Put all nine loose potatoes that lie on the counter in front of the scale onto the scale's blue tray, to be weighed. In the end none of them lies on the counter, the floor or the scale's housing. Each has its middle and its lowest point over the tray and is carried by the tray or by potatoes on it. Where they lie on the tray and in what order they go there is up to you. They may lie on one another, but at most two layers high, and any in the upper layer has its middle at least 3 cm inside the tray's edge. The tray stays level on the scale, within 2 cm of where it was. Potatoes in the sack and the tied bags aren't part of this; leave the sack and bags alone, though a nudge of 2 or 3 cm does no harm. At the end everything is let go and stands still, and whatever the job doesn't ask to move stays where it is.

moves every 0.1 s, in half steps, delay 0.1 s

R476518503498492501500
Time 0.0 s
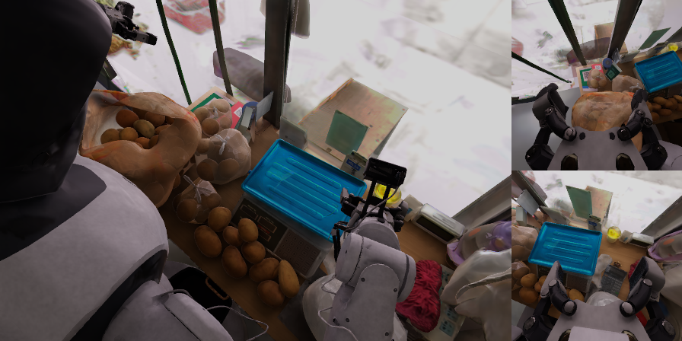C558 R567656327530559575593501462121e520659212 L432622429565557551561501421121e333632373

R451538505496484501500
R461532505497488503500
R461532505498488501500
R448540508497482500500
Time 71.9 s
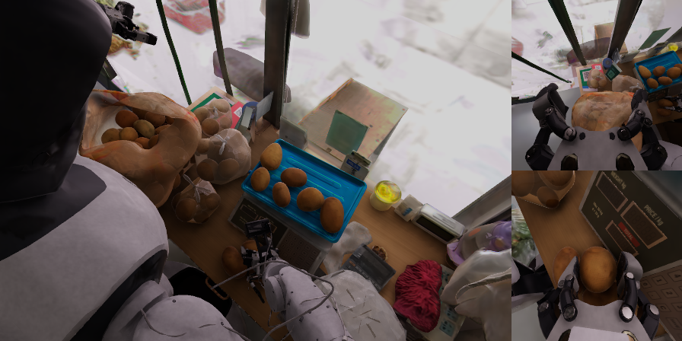C558 R496732323463570561593522530067e540633224 L432622429565557551561501421121e333632373

R519424486503498497490
R522400489505494493490
R522396494506494492490
R520404498506494492490
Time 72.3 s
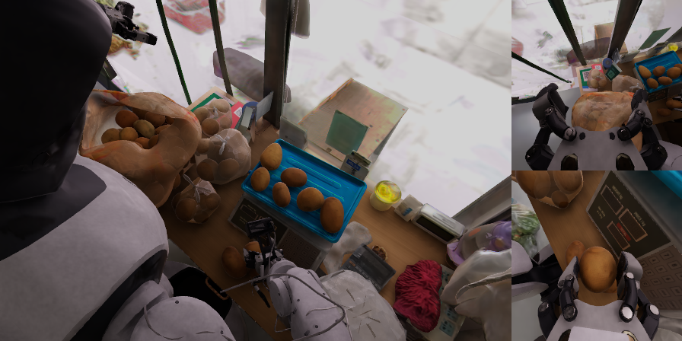C558 R499717319463572559592520534067e538626215 L432622429565557551561501421121e333632373

R513442502505496496490
R509474508
R502492506
R502494506
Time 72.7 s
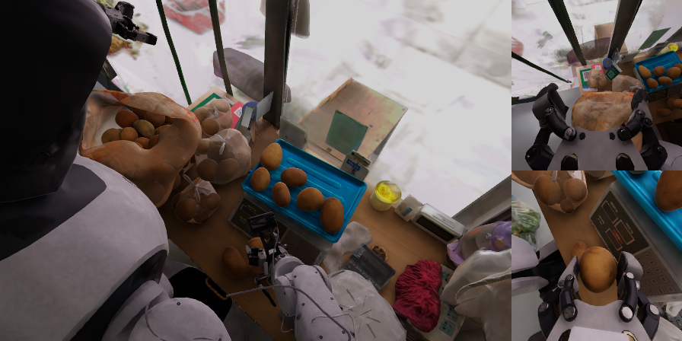C558 R500711318463572559592518536067e535623210 L432622429565557551561501421121e333632373

R504494505
R504494505
R501494504
R501496502
hold
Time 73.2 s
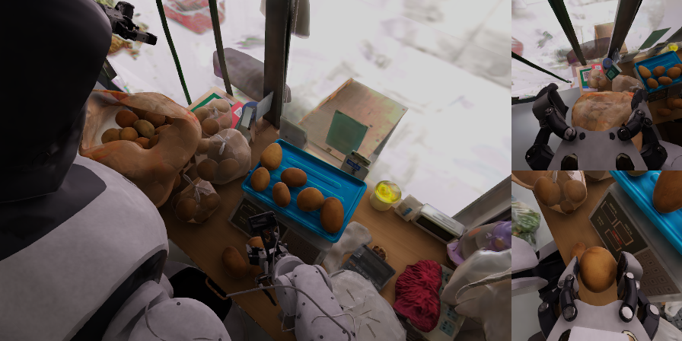C558 R500710319463571560592517536067e535623210 L432622429565557551561501421121e333632373

hold
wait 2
R504468505500500497490
R509436508
R522412531505496496490
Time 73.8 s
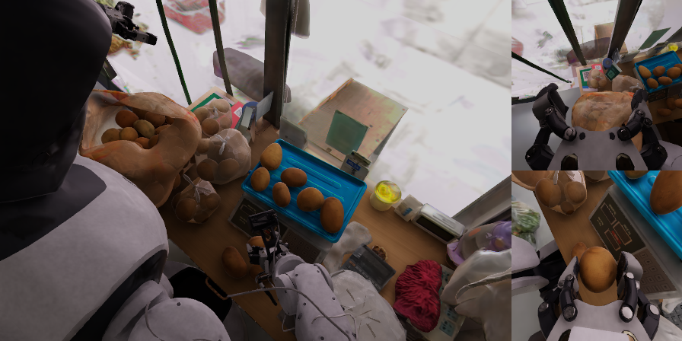C558 R501706319464572559592517535067e535623209 L432622429565557551561501421121e333632373

R534408550503496495490
R537430563503496495490
R534452566503496495490
R533468562
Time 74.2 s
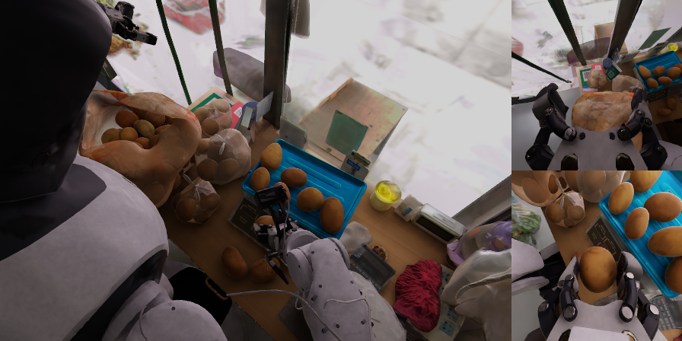C558 R506691328464572559591515538067e536621211 L432622429565557551561501421121e333632373

R520478538
R520486541502498496490
R526492554
R531486569502496496490
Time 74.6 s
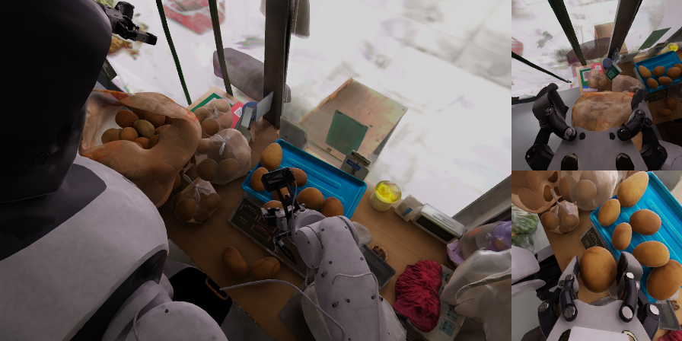C558 R511687338464572560591513539067e540621219 L432622429565557551561501421121e333632373

R520492544
R520496544e510516539
R525498555499498498490e512520553
R530498570
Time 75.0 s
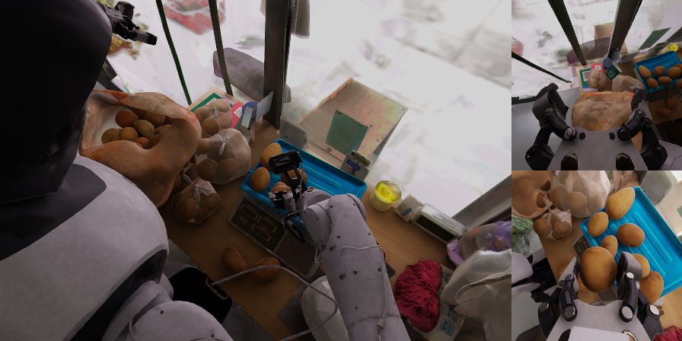C558 R516685348465572559591511541067e543623228 L432622429565557551561501421121e333632373

R517502544
R519504542502498499490
R525504555
R530502570500498497490
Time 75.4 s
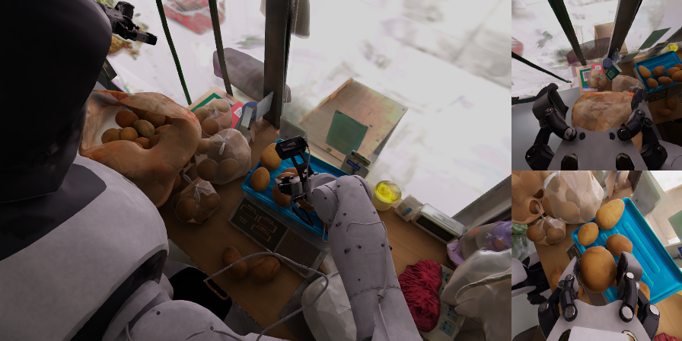C558 R521685358464572559590510542067e545624239 L432622429565557551561501421121e333632373

R518502545
R520502547500498497490
R525506558
R528506571502498496490
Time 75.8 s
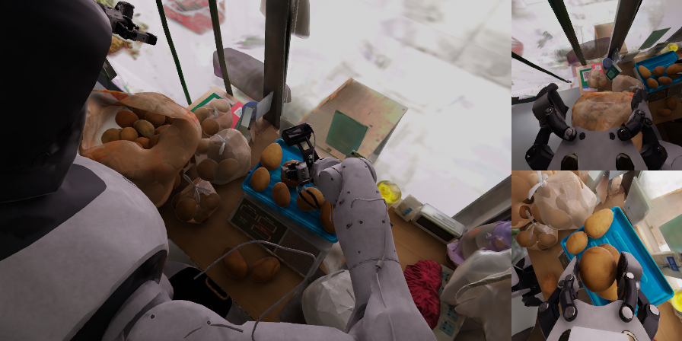C558 R525686369464573559590509543067e545625249 L432622429565557551561501421121e333632373

R518502545e493516543
R518506545e490518546
R521516557500498500490
R524522570500498497490
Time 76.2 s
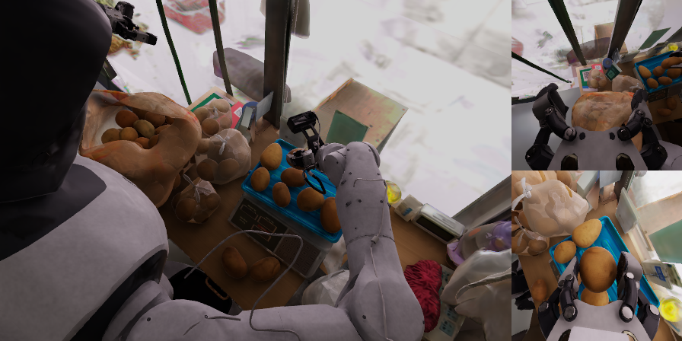C558 R530687381465573559589507545067e544628261 L432622429565557551561501421121e333632373

R516514545
R505532527
R501548523499498498490
R499554520
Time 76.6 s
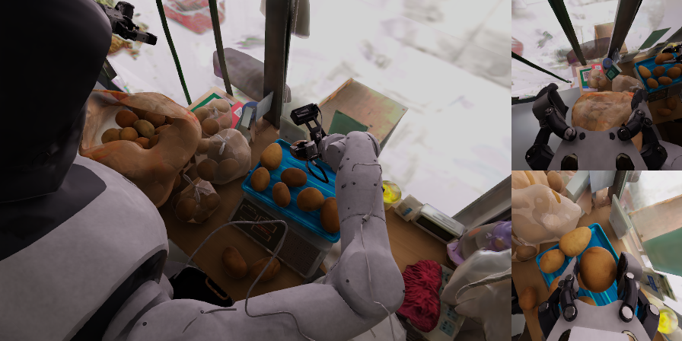C558 R533691389465572560589505545067e541629270 L432622429565557551561501421121e333632373

R499538514499498498490
R497532508
R495532507
R493532504
